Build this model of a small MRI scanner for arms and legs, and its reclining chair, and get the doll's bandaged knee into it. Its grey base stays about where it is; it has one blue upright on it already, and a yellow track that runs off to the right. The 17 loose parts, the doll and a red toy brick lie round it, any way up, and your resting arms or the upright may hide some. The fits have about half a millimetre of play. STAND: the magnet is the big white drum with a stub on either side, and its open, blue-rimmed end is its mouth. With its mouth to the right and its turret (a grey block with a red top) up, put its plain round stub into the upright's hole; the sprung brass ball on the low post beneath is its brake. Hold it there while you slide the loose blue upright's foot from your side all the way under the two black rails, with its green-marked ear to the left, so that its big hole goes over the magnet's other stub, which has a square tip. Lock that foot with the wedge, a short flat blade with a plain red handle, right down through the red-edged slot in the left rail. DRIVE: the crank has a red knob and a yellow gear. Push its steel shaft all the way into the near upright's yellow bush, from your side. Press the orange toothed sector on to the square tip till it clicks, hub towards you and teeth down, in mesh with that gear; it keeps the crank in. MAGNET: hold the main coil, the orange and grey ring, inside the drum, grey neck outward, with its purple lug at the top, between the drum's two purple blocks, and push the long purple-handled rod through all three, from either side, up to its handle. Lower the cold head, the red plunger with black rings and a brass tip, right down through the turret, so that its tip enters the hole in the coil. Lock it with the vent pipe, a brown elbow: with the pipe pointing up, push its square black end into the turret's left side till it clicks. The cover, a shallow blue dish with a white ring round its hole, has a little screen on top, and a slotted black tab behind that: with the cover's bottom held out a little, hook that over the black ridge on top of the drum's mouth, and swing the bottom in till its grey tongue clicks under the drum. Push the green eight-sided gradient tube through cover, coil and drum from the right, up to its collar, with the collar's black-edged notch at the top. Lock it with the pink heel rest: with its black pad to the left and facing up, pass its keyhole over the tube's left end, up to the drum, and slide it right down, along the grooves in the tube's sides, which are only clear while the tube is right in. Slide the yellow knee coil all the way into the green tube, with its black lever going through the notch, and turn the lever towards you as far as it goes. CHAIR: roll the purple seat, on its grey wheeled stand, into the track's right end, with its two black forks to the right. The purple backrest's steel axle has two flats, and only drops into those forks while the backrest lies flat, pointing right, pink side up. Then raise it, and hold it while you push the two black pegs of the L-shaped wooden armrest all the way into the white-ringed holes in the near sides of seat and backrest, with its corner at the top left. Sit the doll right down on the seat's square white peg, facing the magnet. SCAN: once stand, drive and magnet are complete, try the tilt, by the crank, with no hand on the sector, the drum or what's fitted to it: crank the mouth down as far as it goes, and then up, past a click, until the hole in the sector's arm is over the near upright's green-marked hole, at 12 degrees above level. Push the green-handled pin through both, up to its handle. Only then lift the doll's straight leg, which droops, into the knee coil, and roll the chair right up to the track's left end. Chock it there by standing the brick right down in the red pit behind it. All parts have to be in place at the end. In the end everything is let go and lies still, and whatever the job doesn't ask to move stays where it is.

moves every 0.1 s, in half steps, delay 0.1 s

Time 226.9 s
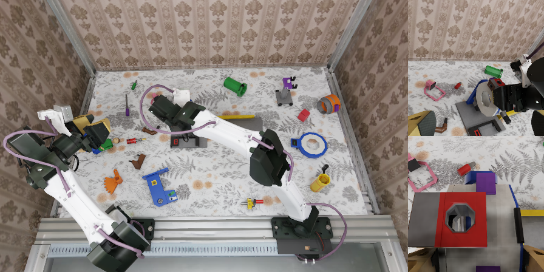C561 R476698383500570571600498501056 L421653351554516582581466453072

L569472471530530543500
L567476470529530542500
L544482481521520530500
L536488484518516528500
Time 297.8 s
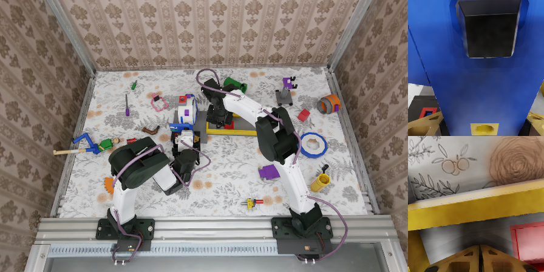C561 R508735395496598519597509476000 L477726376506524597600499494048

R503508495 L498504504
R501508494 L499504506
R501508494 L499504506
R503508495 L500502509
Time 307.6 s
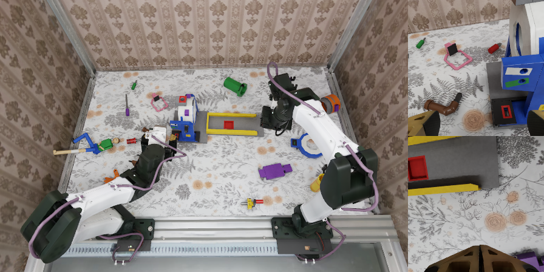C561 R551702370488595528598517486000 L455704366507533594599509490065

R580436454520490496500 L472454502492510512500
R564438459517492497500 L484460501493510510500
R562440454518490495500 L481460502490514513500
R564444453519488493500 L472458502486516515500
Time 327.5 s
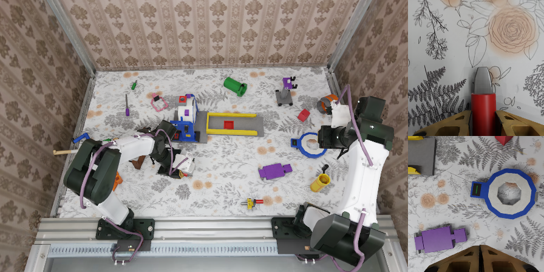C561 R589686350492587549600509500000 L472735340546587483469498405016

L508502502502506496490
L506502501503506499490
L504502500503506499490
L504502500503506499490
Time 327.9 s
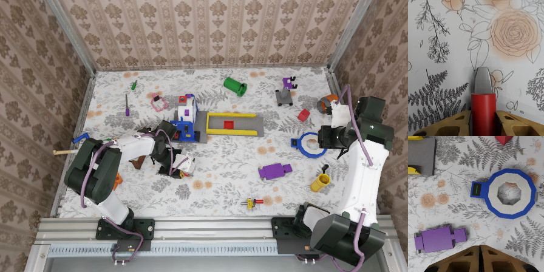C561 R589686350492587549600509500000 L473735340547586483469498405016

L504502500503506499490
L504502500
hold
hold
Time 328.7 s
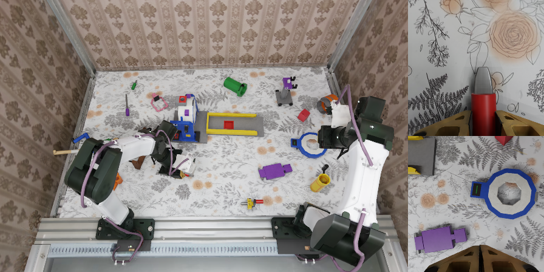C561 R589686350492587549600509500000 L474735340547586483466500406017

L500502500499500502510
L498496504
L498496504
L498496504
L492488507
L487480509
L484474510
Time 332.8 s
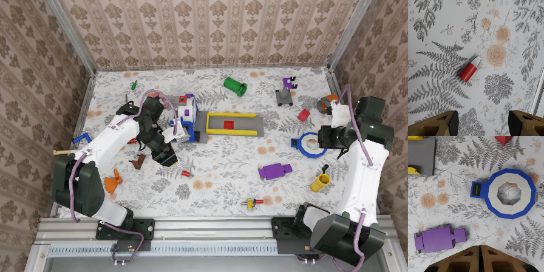C561 R589686350492587549600509500000 L468706343547586482537462415039

L498488499469446510500
L497488501471446510500
L499492502471446510500
L499492502471444510500
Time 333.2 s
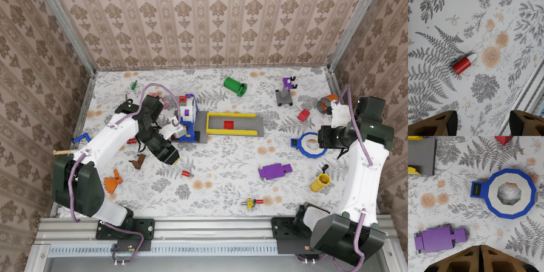C561 R589686350492587549600509500000 L467704342547586481558454433040

L499494502471444510500
L498494504471446510500
L500494504472446509500
L499496506473446509500
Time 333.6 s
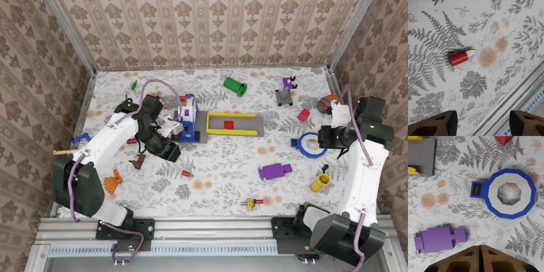C561 R589686350492587549600509500000 L467703342547586481574450456040

L500500504471444510500
L500500504471444510500
L500500504471444510500
L500502504472446509500
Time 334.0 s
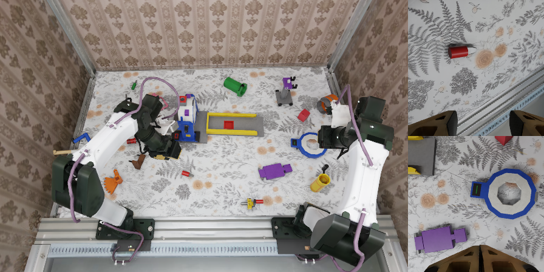C561 R589686350492587549600509500000 L467703342547586481585450482040

L499504506472446509500
L499506506472446509500
L500508504471444510500
L503512504471444510500
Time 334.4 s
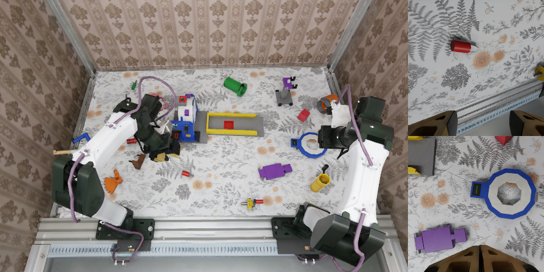C561 R589686350492587549600509500000 L466703342547586482588454510040

L503518504471446510500
L501522503471446510500
L500530504471446510500
L500536504471446510500
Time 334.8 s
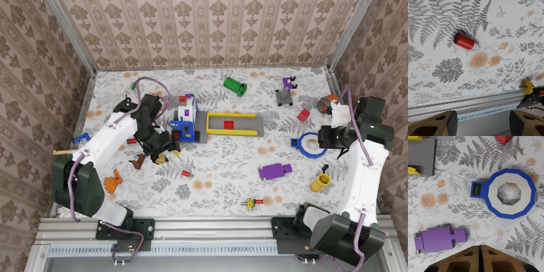C561 R589686350492587549600509500000 L466703342547586482585461537040

L502542505471444510500
L501544507473444509500
L500550509473444509500
L502552510473446509500
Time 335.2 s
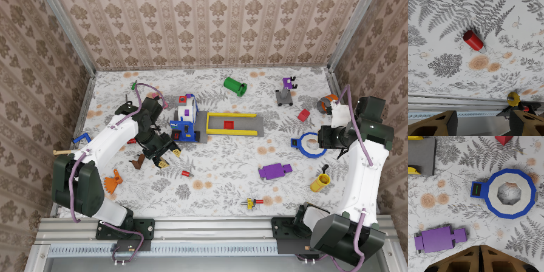C561 R589686350492587549600509500000 L466708342547586482572474564040

L501554512473446509500
L503558512473446509500
L502550510479458508500
L502552510480464506500
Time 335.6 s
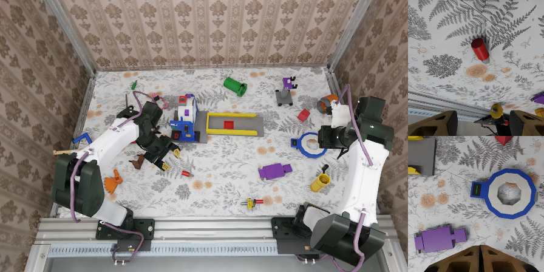C561 R589686350492587549600509500000 L466712342547586483558483579040

L502552510481468507500
L501556507481468507500
L500552504481472507500
L501548503484476506500
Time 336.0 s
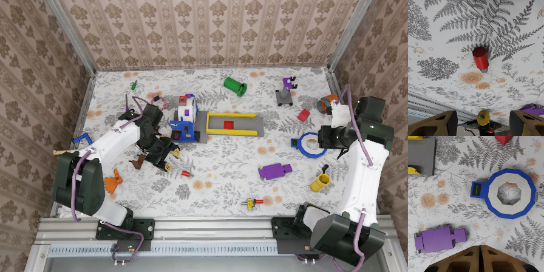C561 R589686350492587549600509500000 L466715343548587485547490588040

L501548503484478506500
L499550502484478506500
L499550502484480506500
L499544502487484505500
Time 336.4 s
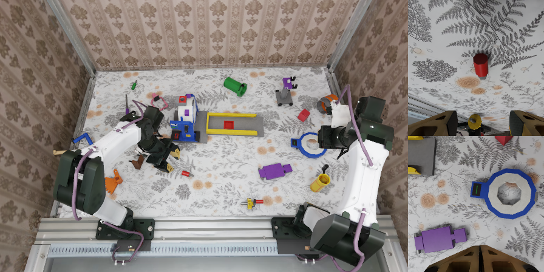C561 R589686350492587549600509500000 L466718343548587485539495592040

L500538500489490504500
L498534499492492503500
L497534496492494503500
L497534496492494503500
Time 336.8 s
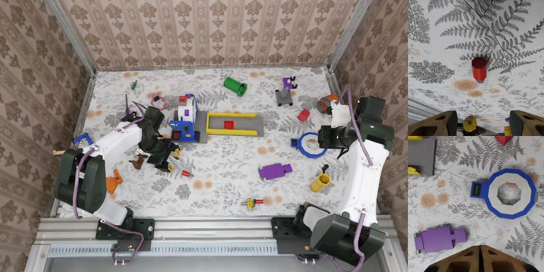C561 R589686350492587549600509500000 L466719343548587485536496593040

L497532496492496503500
L499526497494496504500
L500514500
L499506502
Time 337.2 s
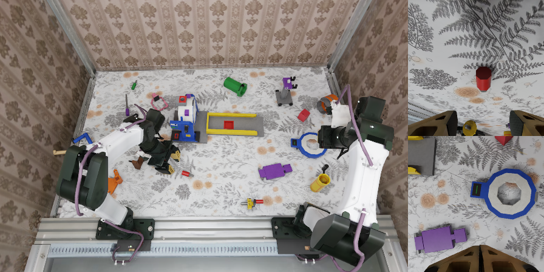C561 R589686350492587549600509500000 L466723343547587483534500594040

hold
hold
hold
hold
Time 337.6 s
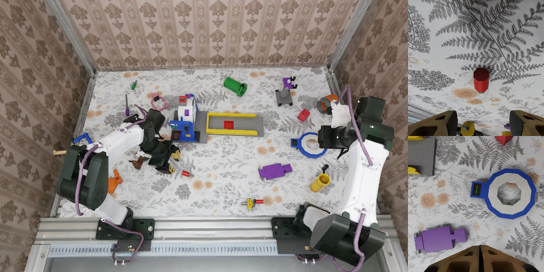C561 R589686350492587549600509500000 L466723343547587484533499594040

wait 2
L508512497
L517522497
L521530497
L526532501
L525530503
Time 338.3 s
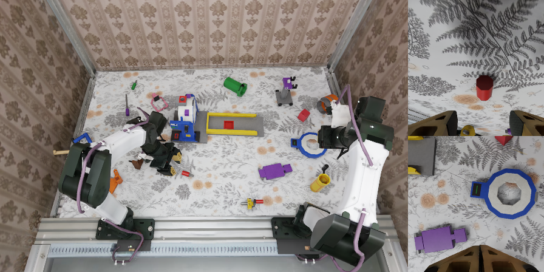C561 R589686350492587549600509500000 L467727342547587482533502594040

L524528505
L522526504
L521522503
L518520504
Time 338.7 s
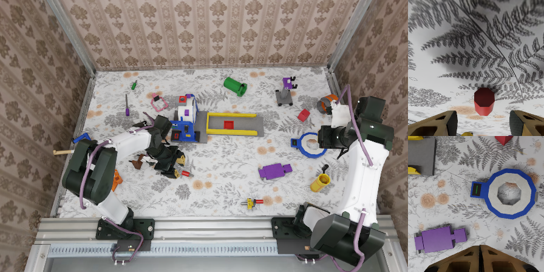C561 R589686350492587549600509500000 L470732341547586482533502594040

L514512504
L512510503
L513512502
L513516500
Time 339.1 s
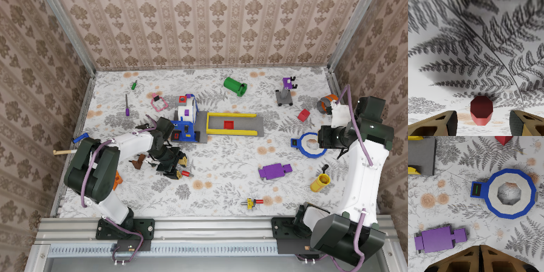C561 R589686350492587549600509500000 L471734342547586483532501595040

L513516500
L510510502
L507504503
L505502503
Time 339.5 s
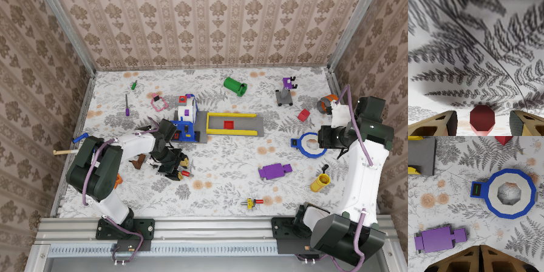C561 R589686350492587549600509500000 L472736341547586483532501595040

L506502501
L504502500
L504502500
hold
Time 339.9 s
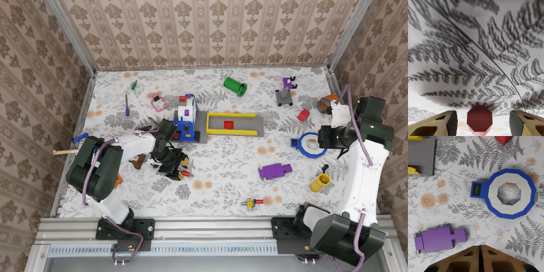C561 R589686350492587549600509500000 L473736341547587484532500595040

hold
hold
hold
hold
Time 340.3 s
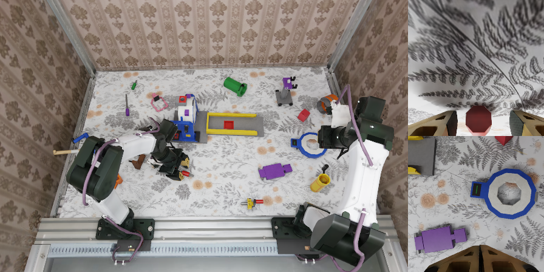C561 R589686350492587549600509500000 L473736342547587484533500594040

L500500500499500497460
L500500500499500497460
L500498500499500497483
L500498500499500497484
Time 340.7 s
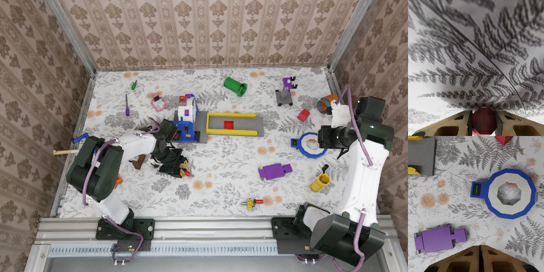C561 R589686350492587549600509500000 L473736341547587484533500594017

L500498500499500497484
L500498500499500497484
hold
hold
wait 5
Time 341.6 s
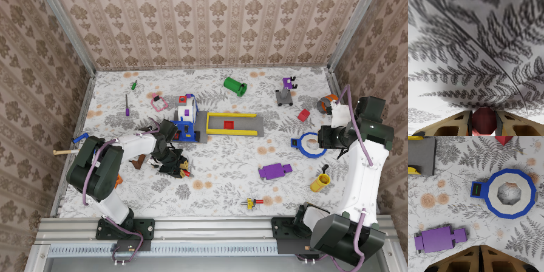C561 R589686350492587549600509500000 L473736341547587483533500594017

R474506503504496500500 L500476500
R448512506510490502500 L500454500
R425520509514488502500 L495446502504502502490
R420518511519490502500 L489440508508502502490
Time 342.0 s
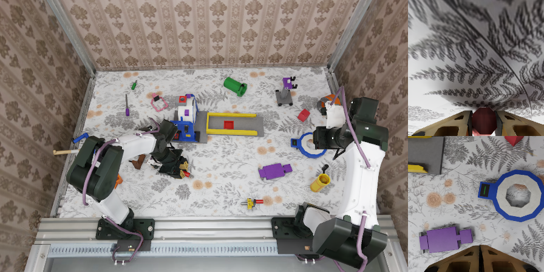C561 R581688350487586550599511508000 L473735340547586481533502594017

R431514516521496501500 L487442514511504501490
R435512520521498501500 L480448515513504502490
R435512525523500502500 L473454514514506502490
R430514526525500503500 L471454515516508503490
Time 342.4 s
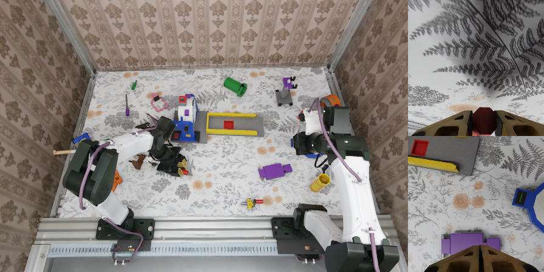C561 R567692350479582554597512519000 L471731341547587483535500594017

R430512526527500504500 L468452516518510504490
R431508529527502504500 L465450519522512506490
R431504534529502505500 L462450520523512507490
R430504535531502506500 L459448521525514508490
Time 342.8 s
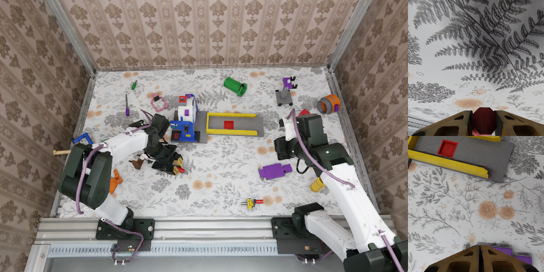C561 R554696350474578557595512528000 L468727342547587484539495592017

R428504535531502506500 L459450521524514509490
R427504536530502507500 L459450521524516509490
R424502539530502507500 L457450520526516510490
R424504539531502510500 L455450521528518511490
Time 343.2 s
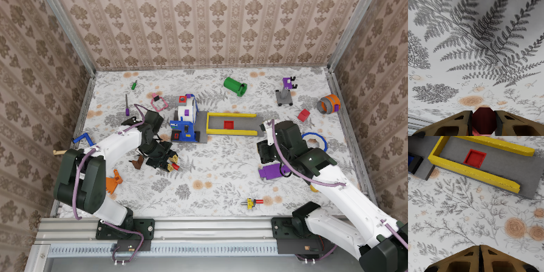C561 R540700351468572561593511536000 L463723344545588488545488589017

R420502537531500510500 L453448520530518512490
R420502537531500510500 L452448522532520511490
R418498538532500511500 L454448522534524512490
R417498536532500513500 L453448524536524513490
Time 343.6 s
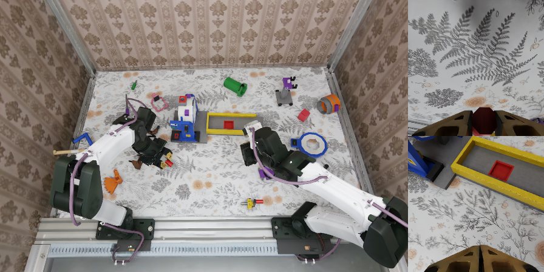C561 R527704353462566565590509544000 L458719346543590494553480583017

R416496533532498513500 L457450526538526514490
R416494533533498515500 L457452526538526514490
R414492532533496515500 L459454527539526512490
R413492530533496515500 L465458528539526512490
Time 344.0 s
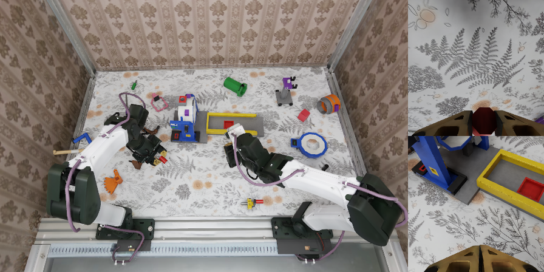C561 R513709355456559568586506550000 L453715348541591501562471573017

R411492529533494514500 L468460529541526513490
R411488529533494514500 L473462529541526513490
R408482530533492514500 L474468532544526514490
R406474531534492516500 L477472535545526512490
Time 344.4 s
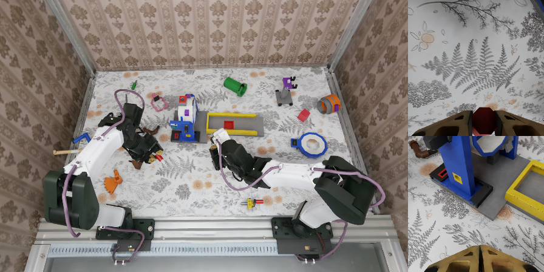C561 R500715357451553569582503557000 L450713350540592507572464560017

R405462532535492519500 L478478536545524512490
R413458530533494518500 L481486535543522512490
R428458526530496516500 L484488534543520512490
R441458523526498515500 L486486535541518511490
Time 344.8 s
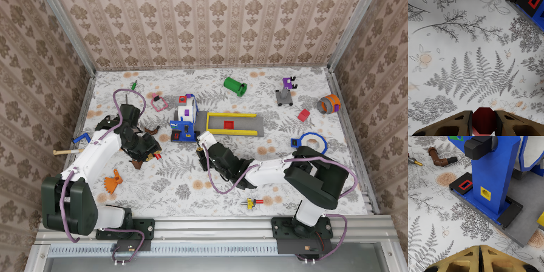C561 R487718359444546569578500563000 L449713351539591514579459545017

R450462521523498513500 L487482536540516510490
R465466517519502511500 L490484540543518512490
R478468514515502510500 L492486540546520511490
R485470513514504509500 L495486539546520511490
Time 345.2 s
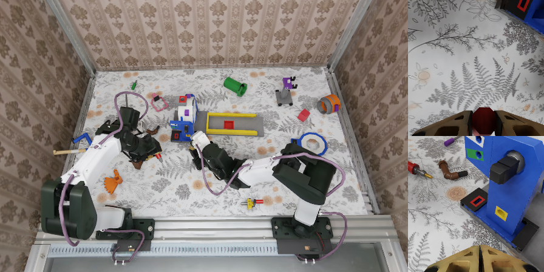C561 R482717360441540570576499565000 L449714353540590520584456532017

R488472512512504508500 L495482542546522511490
R490476513510504507500 L496482545546522511490
R490478511510504507500 L498482546549520510490
R491480509508504506500 L498478541542516509490
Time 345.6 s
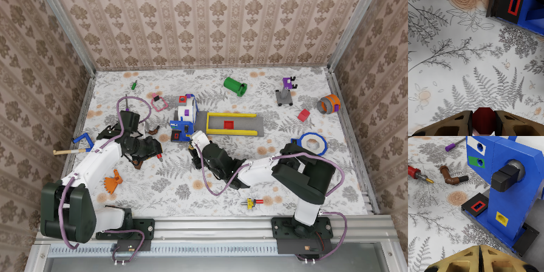C561 R481715361440537571576498565000 L450717355541588526587454517017

R495486506505504504500 L497472539537510506490
R496490503 L495466538531504506490
L494468531524500505490
L494470526522500504490
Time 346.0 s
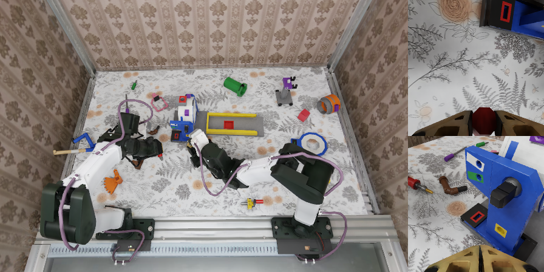C561 R480713362441534573577498563000 L450717356541586531589454508017

L492472525521498503490
L494476522518498504490
L495486515512498503490
L497494507
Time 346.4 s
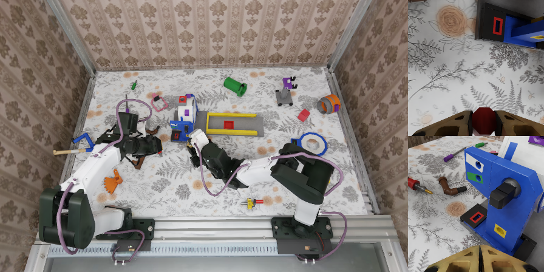C561 R480713362441534573577498563000 L449714359540583538589455504017

L498498504
hold
hold
hold
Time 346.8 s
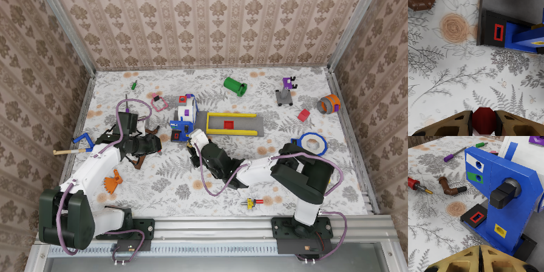C561 R480713362441534573577498563000 L449714360539583539590456504017

hold
L503506508511510501490
L503510517522518504490
L508514521531526506490
L512508526535530506490
L516500532536532504490
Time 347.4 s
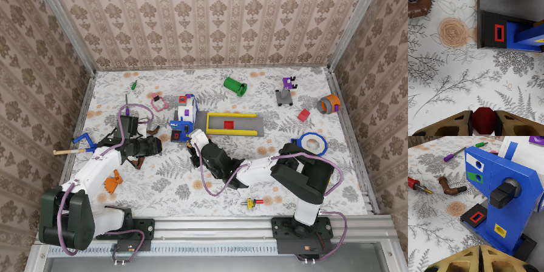C561 R480713362441534573577498563000 L449717361540581543591459494017

L519494534537532502490
L523496535539534503490
L526502534539534503490
L528504533536536504490
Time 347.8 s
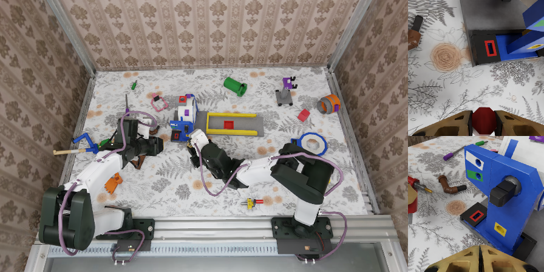C561 R480713362441534573577498563000 L451717365544573552590466472017

L534504536536538504490
L534502536534538503490
L535502534532536502490
L535502530530534501490
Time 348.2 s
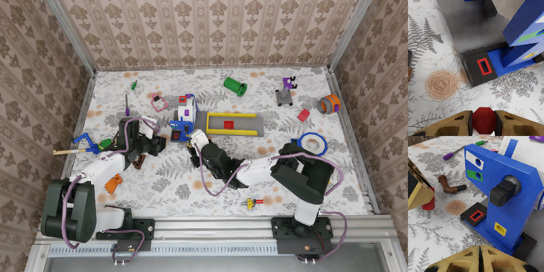C561 R480713362441534573577498563000 L453718369548567556586475456017

L535502528529530500490
L535504525527528499490
L534504523524528500490
L534504523522526500490
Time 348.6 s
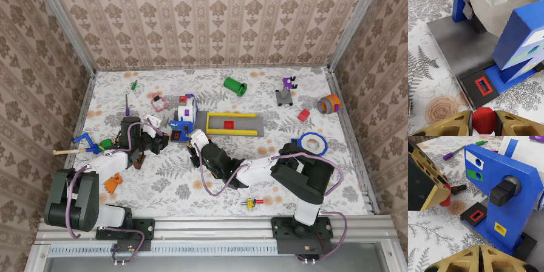C561 R480713362441534573577498563000 L456718374553561559581484444017

L535504519521526499490
L534504516518524500490
L535504514516524499490
L536502513514522498490
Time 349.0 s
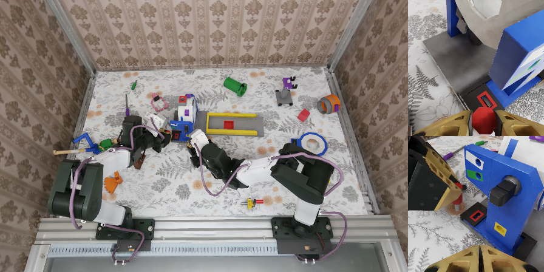C561 R480713362441534573577498563000 L458719377556557560577491437017

L536502513514522498490
L533500509511518496490
L531498510511518496490
L531500510511518496490
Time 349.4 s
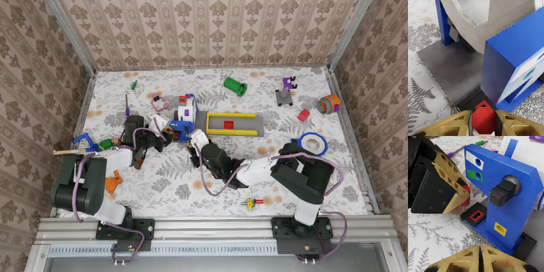C561 R480713362441534573577498563000 L460720378559554560573496432017

L532502513510518498490
L534502512510518498490
L531498510508514497490
L526492510507512494490
